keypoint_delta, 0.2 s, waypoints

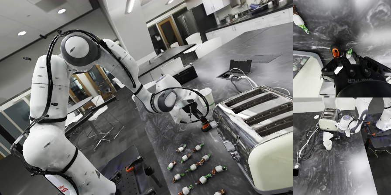R 91 496 669, 29 96 2, -9 1 100, 34. Camera 512, -17 31 93, 88 47 0

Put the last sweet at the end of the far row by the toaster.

R500500500497499535503498467
